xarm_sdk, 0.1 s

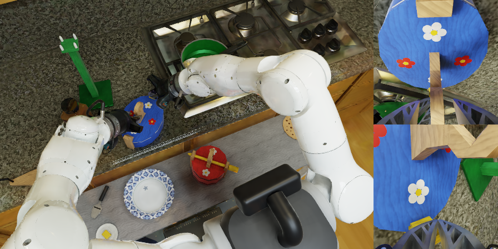R 581 63 94, 50 45 -74, 55 50 67, 0. L 509 151 130, 45 -50 -74, 74 67 1, 34. Camera 1 194 977, 42 -20 -89, -43 -90 0
right.set_servo_cartesian([581.4, 63.3, 93.5, 137.8, 0.1, 132.3])
right.set_gripper_position(0)
left.set_servo_cartesian([508.8, 151.0, 129.8, 179.2, 42.3, 131.3])
left.set_gripper_position(348)

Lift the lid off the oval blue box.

right.set_servo_cartesian([581.3, 61.7, 82.6, 138.0, 0.2, 132.2])
left.set_servo_cartesian([519.8, 136.9, 107.5, 179.4, 42.0, 131.2])
left.set_gripper_position(344)
